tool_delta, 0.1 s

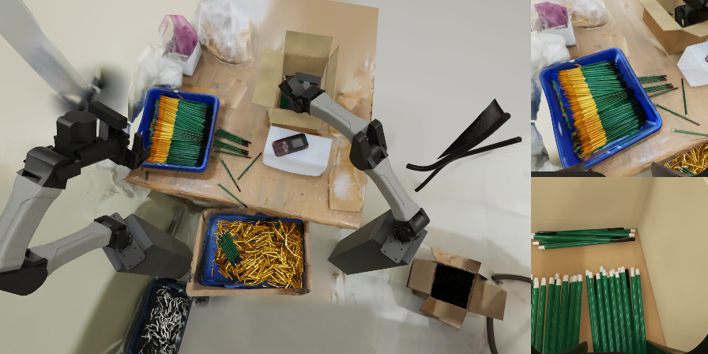R 157 983 670, 24 72 65, 95 -5 -29, 63. L -360 735 367, 39 66 64, 86 0 -52, 74. Camera 1000, 1 93 36, 100 -1 0

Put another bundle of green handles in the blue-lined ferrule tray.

R498505498498499498501 L500500500500500500501
